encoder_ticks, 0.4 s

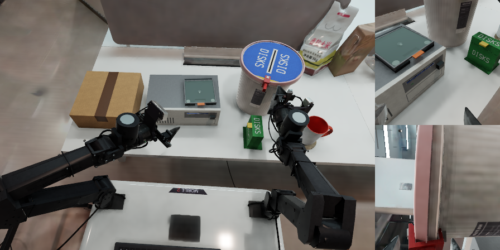R joints -3 59 26 35 -4 90, 367 -310 252, 100 1 -1, -1 0 -100, 37. L joints -49 48 33 -4 -3 2, 230 71 224, 66 -67 -34, -71 -70 0, 68. Camera -186 -9 864, 54 3 -84, 6 -100 1
2019,2722,2339,2447,2003,3072,37,1492,2597,2428,2007,2015,2070,68

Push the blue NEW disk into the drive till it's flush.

2023,2814,2384,2495,2007,3072,38,1492,2597,2428,2007,2015,2070,70
